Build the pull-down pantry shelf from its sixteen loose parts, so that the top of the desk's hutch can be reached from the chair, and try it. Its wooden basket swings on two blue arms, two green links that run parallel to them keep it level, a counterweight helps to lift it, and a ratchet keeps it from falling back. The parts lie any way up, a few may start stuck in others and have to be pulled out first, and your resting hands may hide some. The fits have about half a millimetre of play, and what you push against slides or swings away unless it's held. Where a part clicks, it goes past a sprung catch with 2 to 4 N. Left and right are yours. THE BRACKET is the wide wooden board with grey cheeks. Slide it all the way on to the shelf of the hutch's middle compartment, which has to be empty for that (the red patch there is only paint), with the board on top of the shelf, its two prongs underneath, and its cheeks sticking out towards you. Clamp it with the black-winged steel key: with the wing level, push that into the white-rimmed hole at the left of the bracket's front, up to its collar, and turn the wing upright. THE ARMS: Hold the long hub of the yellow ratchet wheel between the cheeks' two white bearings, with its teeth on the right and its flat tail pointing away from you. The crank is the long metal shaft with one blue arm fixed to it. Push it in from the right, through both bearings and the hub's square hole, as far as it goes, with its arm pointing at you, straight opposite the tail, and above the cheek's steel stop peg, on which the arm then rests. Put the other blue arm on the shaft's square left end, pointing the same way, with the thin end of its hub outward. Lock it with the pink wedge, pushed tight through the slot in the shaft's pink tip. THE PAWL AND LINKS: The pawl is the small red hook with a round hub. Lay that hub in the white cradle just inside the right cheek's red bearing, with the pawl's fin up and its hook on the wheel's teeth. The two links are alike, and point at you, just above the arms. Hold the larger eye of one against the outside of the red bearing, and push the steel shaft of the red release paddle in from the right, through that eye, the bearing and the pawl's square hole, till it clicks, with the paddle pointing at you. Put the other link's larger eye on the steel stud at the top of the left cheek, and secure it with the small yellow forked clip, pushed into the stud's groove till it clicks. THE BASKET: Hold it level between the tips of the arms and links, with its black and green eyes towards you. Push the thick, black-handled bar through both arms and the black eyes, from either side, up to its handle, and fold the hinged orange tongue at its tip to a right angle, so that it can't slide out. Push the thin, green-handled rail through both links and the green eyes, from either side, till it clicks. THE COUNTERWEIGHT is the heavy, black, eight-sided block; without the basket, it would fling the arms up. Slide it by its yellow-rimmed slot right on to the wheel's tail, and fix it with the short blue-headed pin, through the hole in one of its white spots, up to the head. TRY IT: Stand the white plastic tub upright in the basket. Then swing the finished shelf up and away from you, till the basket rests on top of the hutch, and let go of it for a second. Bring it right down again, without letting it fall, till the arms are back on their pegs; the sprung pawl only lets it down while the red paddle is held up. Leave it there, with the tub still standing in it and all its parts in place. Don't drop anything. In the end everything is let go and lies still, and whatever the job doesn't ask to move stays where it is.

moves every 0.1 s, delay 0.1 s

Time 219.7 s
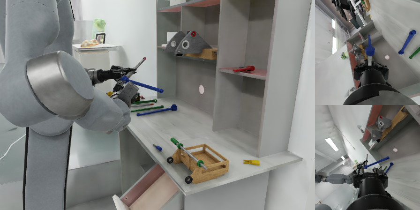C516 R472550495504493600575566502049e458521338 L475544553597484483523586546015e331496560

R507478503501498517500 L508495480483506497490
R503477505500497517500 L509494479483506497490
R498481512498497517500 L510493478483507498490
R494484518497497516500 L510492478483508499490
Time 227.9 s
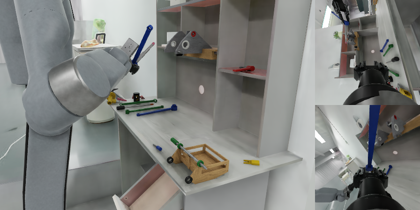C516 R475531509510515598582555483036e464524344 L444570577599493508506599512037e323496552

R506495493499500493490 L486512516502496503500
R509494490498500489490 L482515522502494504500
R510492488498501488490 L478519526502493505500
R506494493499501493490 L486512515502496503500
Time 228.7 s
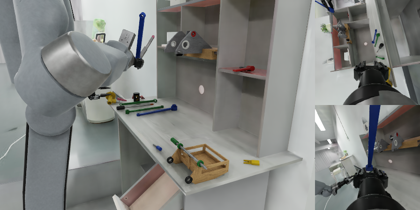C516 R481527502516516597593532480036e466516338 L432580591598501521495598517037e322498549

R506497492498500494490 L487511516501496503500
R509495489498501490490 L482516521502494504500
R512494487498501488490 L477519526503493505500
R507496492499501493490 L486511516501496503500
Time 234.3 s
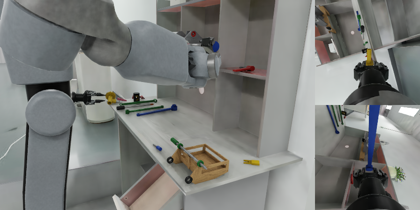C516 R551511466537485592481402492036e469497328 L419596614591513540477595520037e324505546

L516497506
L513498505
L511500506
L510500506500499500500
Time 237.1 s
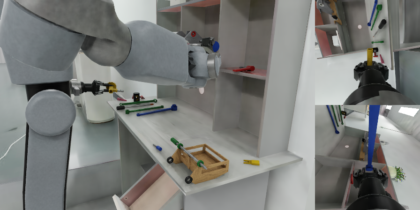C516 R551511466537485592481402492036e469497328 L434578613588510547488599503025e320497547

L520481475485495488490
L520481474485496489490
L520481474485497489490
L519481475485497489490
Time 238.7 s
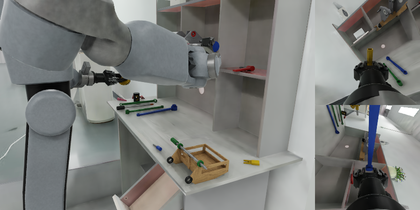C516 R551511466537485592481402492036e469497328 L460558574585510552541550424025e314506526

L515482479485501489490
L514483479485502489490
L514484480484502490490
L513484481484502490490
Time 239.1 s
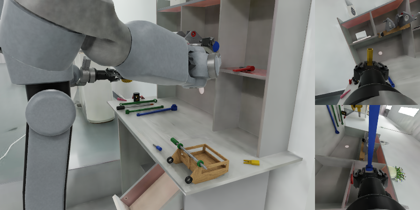C516 R551511466537485592481402492036e469497328 L465553567587510549545527415025e314508523

L513483480485503489490
L513484481485503489490
L512484482485503489490e502506493
L512483482485503489490e501506493
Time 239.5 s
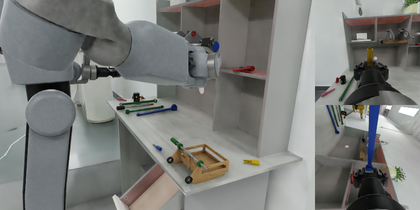C516 R551511466537485592481402492036e469497328 L471547557590507542543496410025e315509522

L511484483485503490490
L512483483485504490490
L511482483485504489490
L511482483485505489490
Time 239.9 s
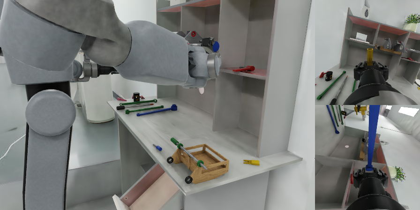C516 R551511466537485592481402492036e469497328 L475541550593502537535469412025e316512521

L511483483485505490490
L511481484485504490490e504507496
L511480483485505490490e505509494
L511480484485505490490
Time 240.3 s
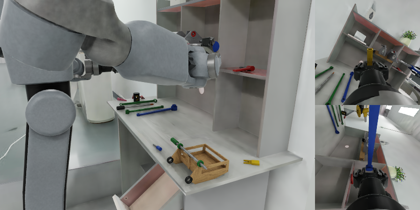C516 R551511466537485592481402492036e469497328 L480535542595497530523445420025e317514520

L512480484485504490490
L513478482485505490490
L513477482485505490490
L515476482485505491490
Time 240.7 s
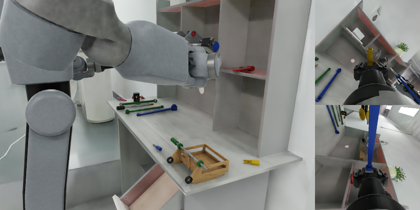C516 R551511466537485592481402492036e469497328 L485528536596490525511427432025e320518519

L516476481484506491490
L518472480484506491490
L520472479485505492490
L523469477484506492490
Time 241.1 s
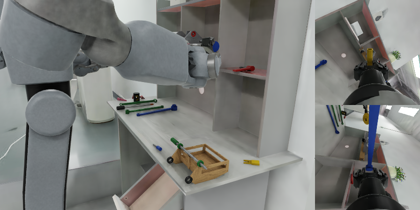C516 R551511466537485592481402492036e469497328 L493517526596483520494412454025e327526517

L524469476483506493490
L527468475484506494490e532528484
L529469474483506495490
L530475480485505496490
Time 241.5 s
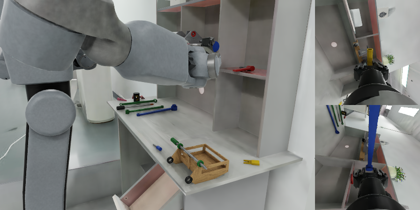C516 R551511466537485592481402492036e469497328 L504505516597480516484404479025e339536513

L527482484489504498490
L520491490493503500490e527512509
L518497496496502500490e522508517
L518502502
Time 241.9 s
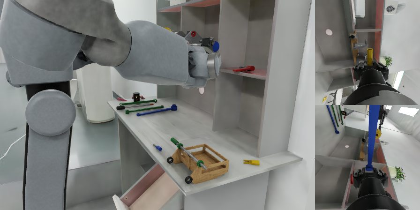C516 R551511466537485592481402492036e469497328 L513500511597480514481402491025e351543511

L516505503499500500490
L509503502
L507503502e507500515
L507503503e508499519
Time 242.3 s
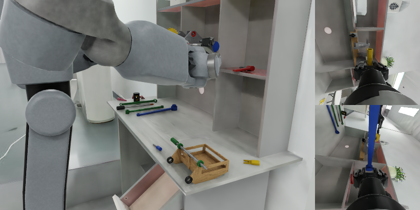C516 R551511466537485592481402492036e469497328 L518501512597480514481402493025e357545514

L507503503
L506502503
L506502504
L506502504
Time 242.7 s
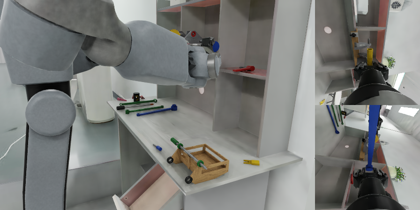C516 R551511466537485592481402492036e469497328 L521503513597480514481402492025e360545519

L506501503e506500510
L503500502e504499510
hold
hold
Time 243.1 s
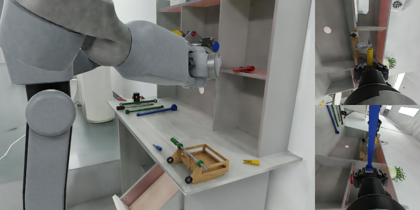C516 R551511466537485592481402492036e469497328 L522503514597480514481402492025e361546520

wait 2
L500499502500496500490
L501499502500493500490
L502501499499496500490
L503502500
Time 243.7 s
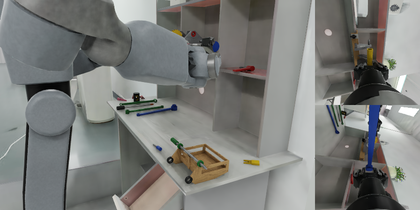C516 R551511466537485592481402492036e469497328 L523503515596480520482402491025e363546519

L504503502e505498513
L505504503e506498515
L504504501
L503504501
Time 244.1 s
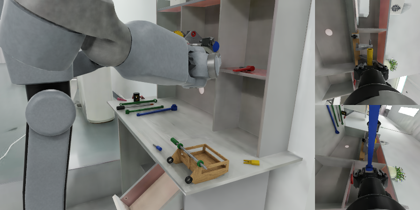C516 R551511466537485592481402492036e469497328 L524504515596480520482402491025e364546521

L504504502
L504503502
L504503502e504499507
L505506503e505499508
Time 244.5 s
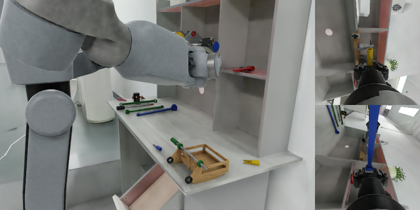C516 R551511466537485592481402492036e469497328 L525505516596480520481402491025e365546521

L500500500
L500500500500500500490
hold
hold
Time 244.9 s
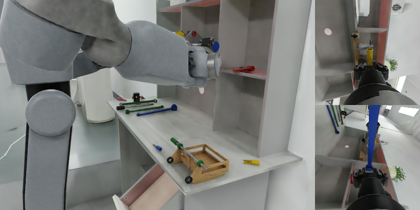C516 R551511466537485592481402492036e469497328 L526504516596479520480402491025e366546523

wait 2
L498500500
L496499499500499501490
L499501500
L502502500
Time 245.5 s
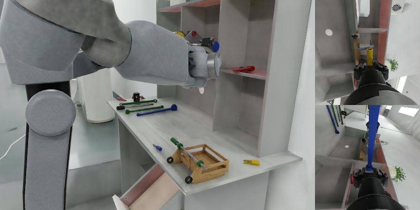C516 R551511466537485592481402492036e469497328 L525505516596480521481402491025e366546523

L505504501
L506505502
L505506502
L500500500500500500490
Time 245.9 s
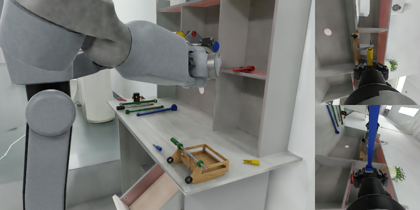C516 R551511466537485592481402492036e469497328 L526505516595479521480402491025e366546523

L500500500
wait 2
L499500500
L497499499
L496499499499499501490
L495500500499499502490
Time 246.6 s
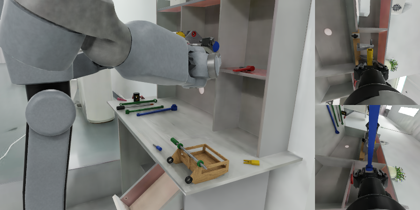C516 R551511466537485592481402492036e469497328 L526505516596479521481402491025e366546523

L497500499
L500500500
L503502501
L504504502
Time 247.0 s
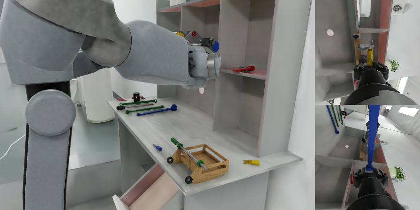C516 R551511466537485592481402492036e469497328 L525506516596481522482402492025e366546522

L503503502
L504505502
L500500500
L500500500500500500490
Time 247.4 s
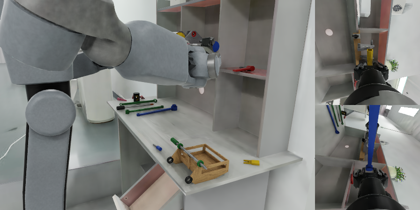C516 R551511466537485592481402492036e469497328 L526505516596480521481402491025e366547522

hold
hold
hold
hold
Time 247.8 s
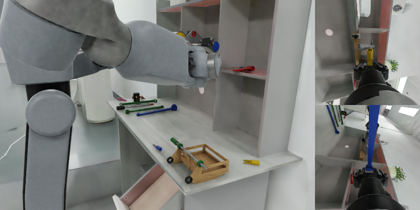C516 R551511466537485592481402492036e469497328 L526506516596480521481402492025e366547522

L498500499
L497499498499499500490
L499501499
L502502500
L502502501
L504503501
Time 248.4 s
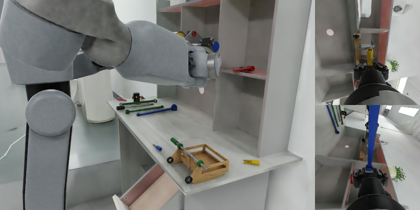C516 R551511466537485592481402492036e469497328 L526506516595480522481402492025e366547521

L506505502
L500500500
L500500500500500500490
hold
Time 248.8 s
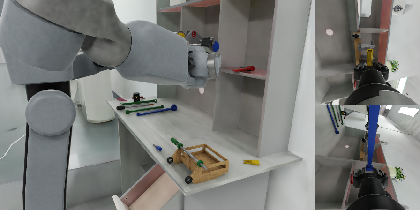C516 R551511466537485592481402492036e469497328 L527506516595479522481402492025e367547521

hold
hold
hold
L498499501499499501490
L495498501
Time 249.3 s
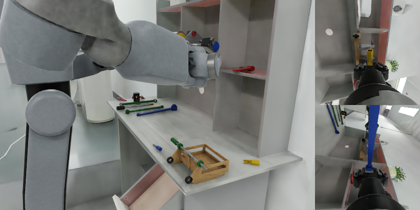C516 R551511466537485592481402492036e469497328 L527506516595480523481402492025e367547521

L495497501
L500500500
L500500500
hold
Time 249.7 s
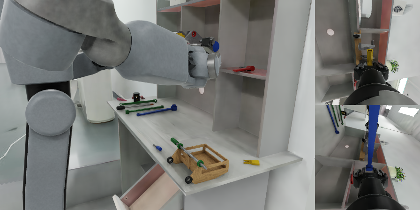C516 R551511466537485592481402492036e469497328 L526506516595480523482402493025e366547521

L499498500
L499498500
L498496499502506501490
L497495498503513501490
L496493499504514501490
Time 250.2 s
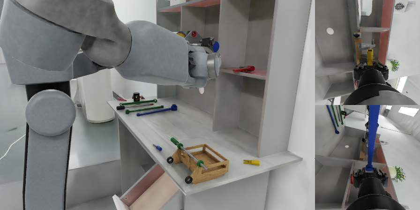C516 R551511466537485592481402492036e469497328 L526506515597481513482402493025e365545526

L496494499505513501490
L497495500503508500490
L499496502
L500498499
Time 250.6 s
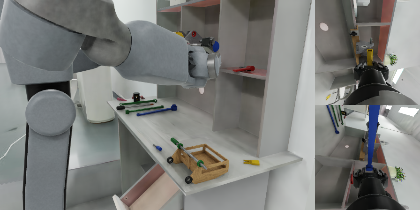C516 R551511466537485592481402492036e469497328 L525505515598482501482402491025e362540535

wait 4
L502501500500502500490
L504504501500504500490
L504506504
L500500500500500500490
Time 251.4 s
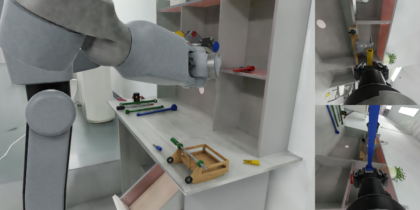C516 R551511466537485592481402492036e469497328 L525504514598480497480402492025e362540537

L500500500
hold
hold
hold
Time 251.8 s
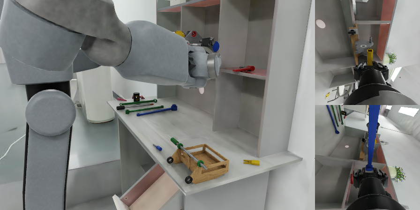C516 R551511466537485592481402492036e469497328 L525504514598481497480402492025e362540537

L499503501
L497504503499498501490
L497503503
L499501501
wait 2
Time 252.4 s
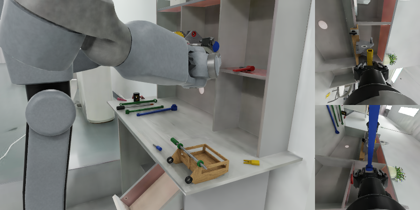C516 R551511466537485592481402492036e469497328 L524505515598481499481402492025e362540536

L501502501
L502503502
L503504502
L504505502
L500500500
L500500500500500500490
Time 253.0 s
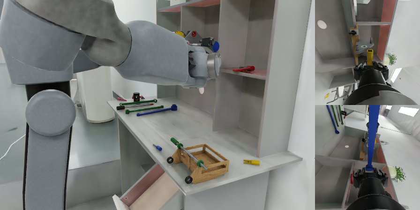C516 R551511466537485592481402492036e469497328 L525504515598481499481402492025e362540536

hold
hold
hold
hold
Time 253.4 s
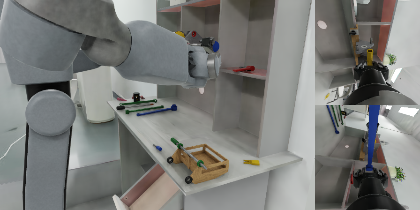C516 R551511466537485592481402492036e469498328 L525504515598481499481402492025e362540536

R500508499
R500514499
R500517499
R499510500
R500508499
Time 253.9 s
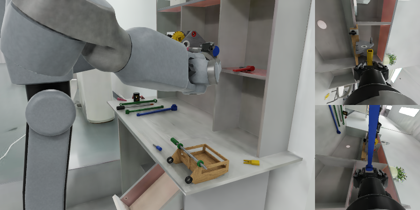C516 R552515465537485592481402492036e468499329 L525504515598480499480402492025e362540536

R500508500
R499510500
R499508500
R499508499
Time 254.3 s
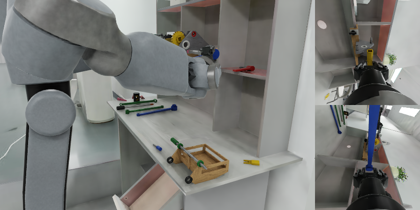C516 R552518465537485592480402492036e468501329 L525504515598480499480402492025e362540536

R499508499
R499508500
R499505501
R499502500
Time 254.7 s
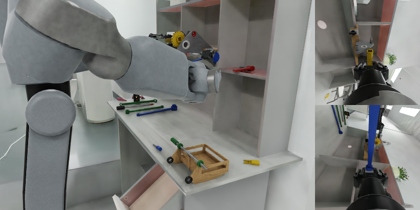C516 R552520465537485592481402492036e468502330 L525504515598480499480402492025e362540536

hold
hold
L501501501502498501490
L502502501503495502490
L502501500502496501490
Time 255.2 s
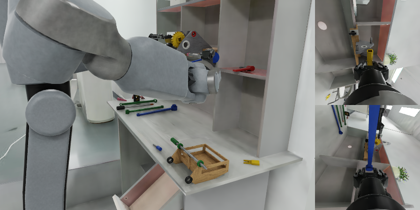C516 R552520465537485592481402492036e468502330 L525505515598482502482402489025e363541535

hold
L501499499
hold
L501499499
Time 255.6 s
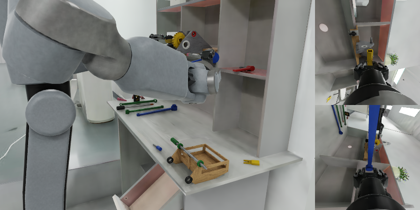C516 R552520465537485592481402492036e468502330 L526505515598482502482402489025e363541535

L501499499
hold
hold
hold
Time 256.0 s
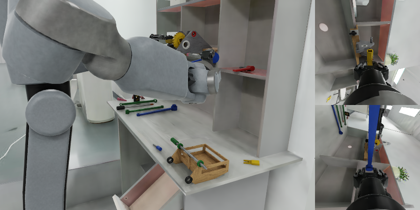C516 R552520465537485592481402492036e468502330 L526505514598482503483402489025e363541535

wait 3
L500500500499502500490
L501501500498504499490
L502502501498504499490
L502504501498504500490
L500500500500500500490
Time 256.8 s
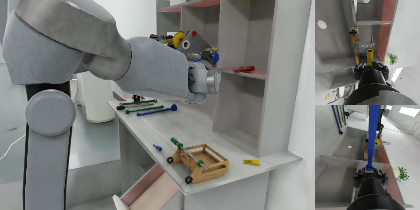C516 R552520465537485592481402492036e468502330 L526505514598481498481402493025e363541536

L500500500500500500490
hold
hold
hold
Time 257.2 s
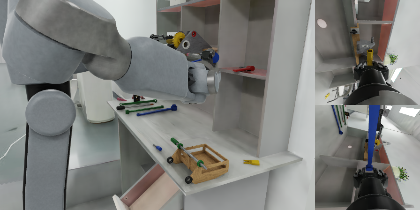C516 R552520465537485592481402492036e468502330 L526505514598481498481402493025e363541536

hold
L501501500
L501502500
L501502500
hold
